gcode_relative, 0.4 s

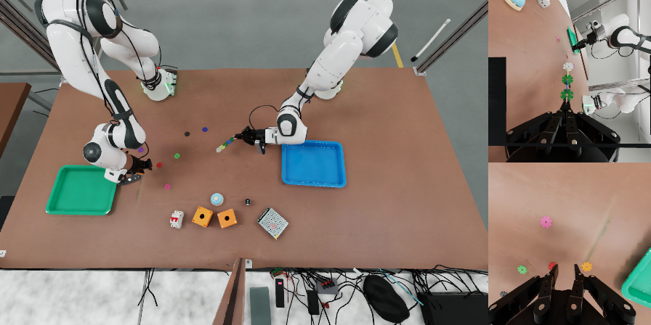R 536 -496 65, -11 2 -99, 39 -92 -6, 39. L 368 -20 111, -16 -93 -32, -30 -26 92, 2. Camera 848 29 1043, -34 -1 -94, 0 100 -1

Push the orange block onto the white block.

T1 G91 G1 X4.3 Y-40.7 Z-14.0 A-1.2 B-2.7 C-14.5 S37.7
T2 G91 G1 X0.5 Y0.7 Z-0.5 A-0.1 B0.1 C-0.2 S0.0
